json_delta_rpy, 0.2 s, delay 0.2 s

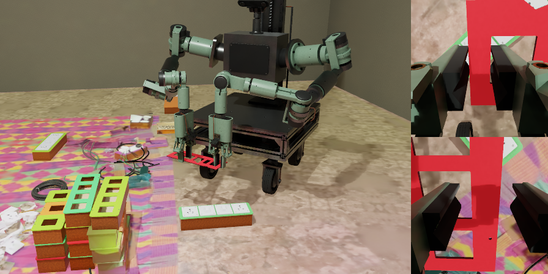R 609 -66 297, -1 0 -100, 100 -8 -1, 41. L 590 87 295, 0 0 -100, -7 -100 0, 17. Base. Camera 1914 759 948, -82 -46 -34, -49 87 0

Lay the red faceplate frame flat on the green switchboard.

{"right": {"position": {"x": -5.6, "y": -10.1, "z": 25.5}, "rotation": {"roll": 0.5, "pitch": -0.7, "yaw": -0.8}, "grip": 0.64}, "left": {"position": {"x": -16.4, "y": 7.0, "z": -22.9}, "rotation": {"roll": -0.4, "pitch": -0.4, "yaw": 6.7}, "grip": 0.00}}
